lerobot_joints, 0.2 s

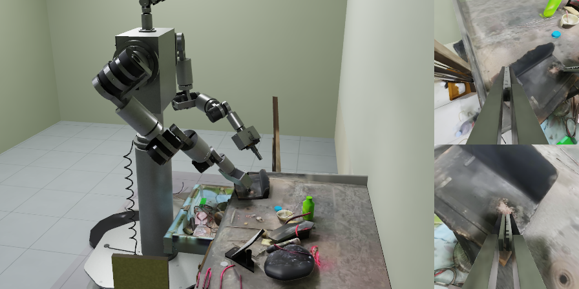R joints 130 -106 -21 29 9 -16 -112, 421 0 40, 47 45 -76, 70 -71 1, 3. L joints -94 -88 146 -88 18 52 -35, 468 172 127, 59 -32 -74, -49 -87 0, 0. Camera 477 -1838 922, -10 93 -34, 99 10 0
{"right_j1.pos": 129.6, "right_j2.pos": -105.9, "right_j3.pos": -20.6, "right_j4.pos": 29.1, "right_j5.pos": 9.1, "right_j6.pos": -16.1, "right_j7.pos": -112.1, "right_grip.pos": 4, "left_j1.pos": -94.3, "left_j2.pos": -87.8, "left_j3.pos": 146.1, "left_j4.pos": -88.3, "left_j5.pos": 18.0, "left_j6.pos": 52.3, "left_j7.pos": -34.8, "left_grip.pos": 0}

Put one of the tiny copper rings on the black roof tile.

{"right_j1.pos": 128.4, "right_j2.pos": -108.1, "right_j3.pos": -20.5, "right_j4.pos": 24.5, "right_j5.pos": 7.0, "right_j6.pos": -14.1, "right_j7.pos": -110.1, "right_grip.pos": 0, "left_j1.pos": -94.5, "left_j2.pos": -88.2, "left_j3.pos": 146.3, "left_j4.pos": -88.2, "left_j5.pos": 18.0, "left_j6.pos": 52.8, "left_j7.pos": -34.9, "left_grip.pos": 0}
